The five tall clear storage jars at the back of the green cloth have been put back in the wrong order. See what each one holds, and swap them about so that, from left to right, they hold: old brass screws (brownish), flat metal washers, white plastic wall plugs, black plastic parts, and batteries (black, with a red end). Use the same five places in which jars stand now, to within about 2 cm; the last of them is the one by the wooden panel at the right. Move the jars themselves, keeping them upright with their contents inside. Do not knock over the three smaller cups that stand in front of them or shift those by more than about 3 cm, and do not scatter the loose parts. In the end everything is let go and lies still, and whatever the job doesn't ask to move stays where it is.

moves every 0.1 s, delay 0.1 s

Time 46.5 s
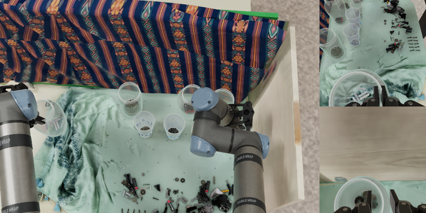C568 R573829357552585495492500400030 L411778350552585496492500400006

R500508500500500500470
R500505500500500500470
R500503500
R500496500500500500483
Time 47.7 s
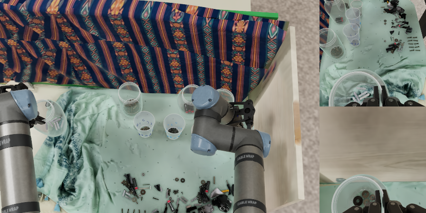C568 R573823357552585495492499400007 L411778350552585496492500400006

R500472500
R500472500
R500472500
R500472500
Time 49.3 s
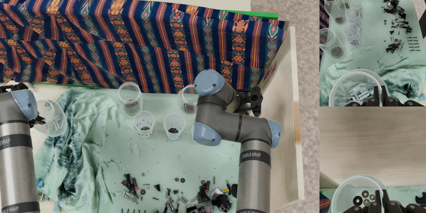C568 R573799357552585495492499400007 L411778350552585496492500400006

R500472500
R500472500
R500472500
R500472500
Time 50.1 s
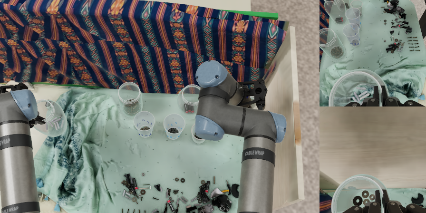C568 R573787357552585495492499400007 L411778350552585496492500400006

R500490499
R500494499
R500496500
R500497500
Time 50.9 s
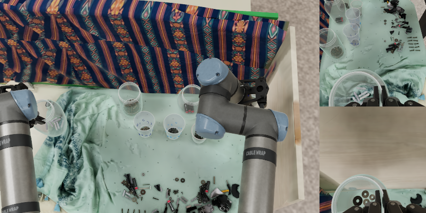C568 R573785357552585495492500400007 L411778350552585496492500400006

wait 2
R493500507
R472498524500497500493
R441496548500494500493
R403496570500490501493
R413497561500491500493
R386499567500489500493
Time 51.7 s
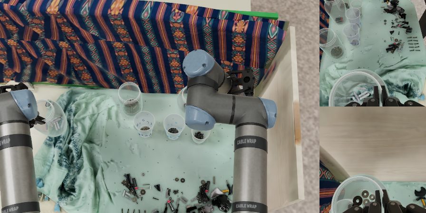C568 R558783368552585498497500400007 L411778350552585496492500400006

R411501548500492500493
R387503551500490500493
R371506547500490500493
R393506536500491500493
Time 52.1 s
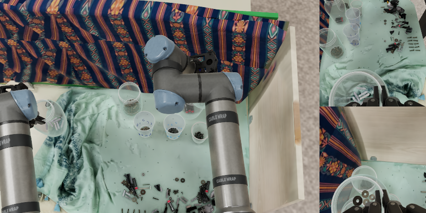C568 R533783380552585503505500400007 L411778350552585496492500400006

R391508529500492500493
R411508519500493500493
R436507512500495500493
R459505507499497500493
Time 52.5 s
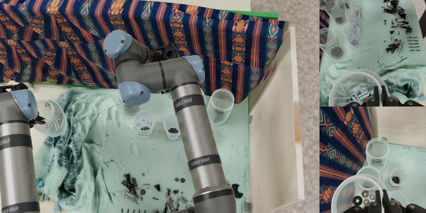C568 R508785386552585506512500401007 L411778350552585496492500400006

R477504504
R489503502
R494502501
R497502501
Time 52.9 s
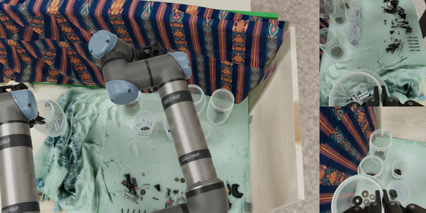C568 R503785387552585507513500401007 L411778350552585496492500400006

R498502500
hold
hold
hold
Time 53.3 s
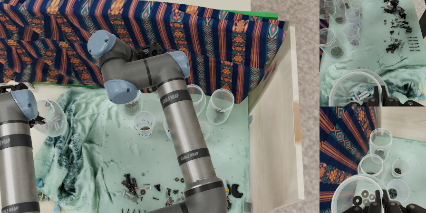C568 R502786387552585506513499401007 L411778350552585496492500400006

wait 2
R501506500
R501511500
R501517501
R501520501
R501522501
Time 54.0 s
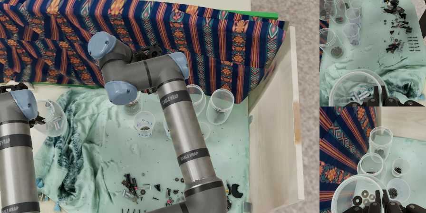C568 R502789387552585506513499401007 L411778350552585496492500400006

R500523501
R500523501
R500523501
R500524501
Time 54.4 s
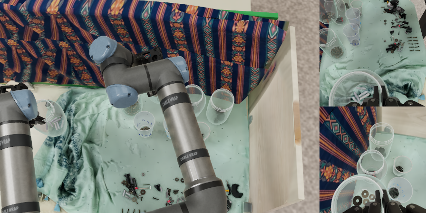C568 R502794387552585506513499401007 L411778350552585496492500400006

R500525500
R500525500
R500525500
R500525500
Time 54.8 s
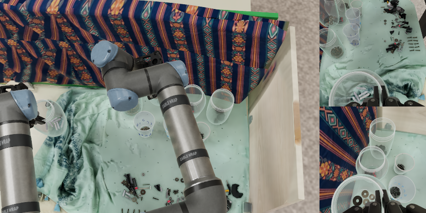C568 R502800387552585506513499401007 L411778350552585496492500400006

R501525500
R501525500
R501525500
R500525501
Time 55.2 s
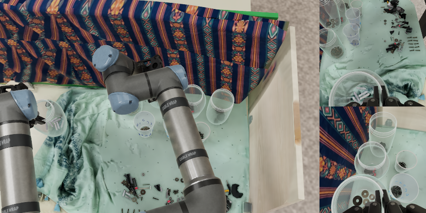C568 R502806387552585506513499401007 L411778350552585496492500400006

R500525501
R500525501
R500525500
R500525500
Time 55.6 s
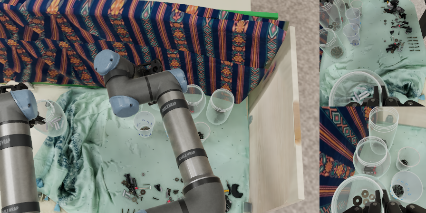C568 R502812387552585506513499401007 L411778350552585496492500400006

R500526500
R500526500
R500525500
R501525500
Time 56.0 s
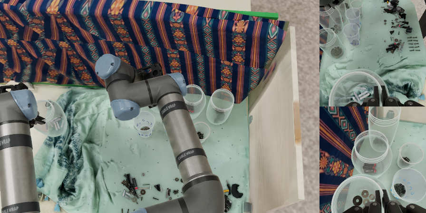C568 R502818387552585506513499401007 L411778350552585496492500400006

R501525500
R500525500
R500525500
R500524500
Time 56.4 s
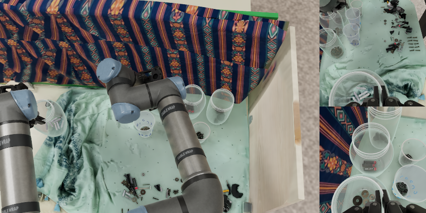C568 R502824387552585506513499401007 L411778350552585496492500400006

R500521500
R500517501
R500513501
R500509501
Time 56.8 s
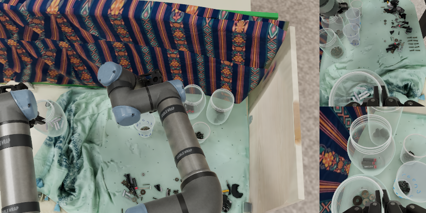C568 R502829387552585506513499401007 L411778350552585496492500400006

R500506500500500500529
R500505500500500500529
R500503500500500500529
R500502500500500500529
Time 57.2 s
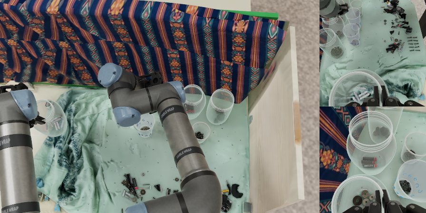C568 R502830387552585506513499401016 L411778350552585496492500400006

R500495500500500500519
R500489500500500500505
R500483500
R500477501
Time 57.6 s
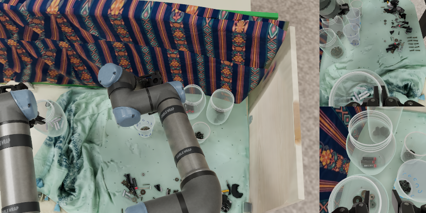C568 R502830387552585506513499401035 L411778350552585496492500400006

R500474501
R500473501
R500475501
R500474500
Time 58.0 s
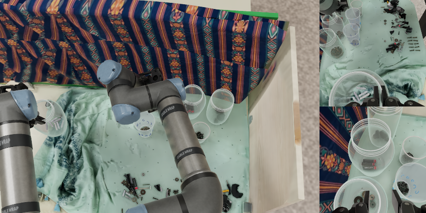C568 R502824387552585506513499401036 L411778350552585496492500400006

R500474500
R500479500
R500484500
R500490501
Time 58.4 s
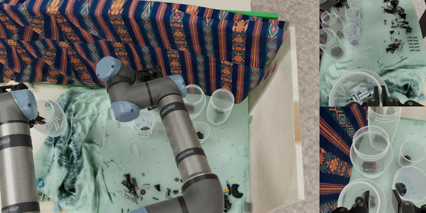C568 R502819387552585506513499401036 L411778350552585496492500400006

R500493501
R500496501
R500498500
hold
